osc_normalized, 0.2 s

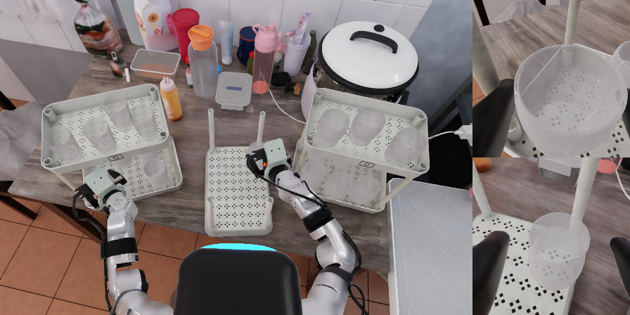R 456 -82 154, 85 31 -42, 35 -94 1, 71. L 379 385 119, 66 66 -36, 71 -71 0, 69. Camera -4 6 907, 51 -1 -86, 1 -100 2

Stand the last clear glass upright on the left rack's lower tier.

[0.056, 0.014, -0.076, 0.000, 0.000, 0.000, -0.85, 0.052, 0.023, -0.027, 0.000, 0.000, 0.000, -0.44]
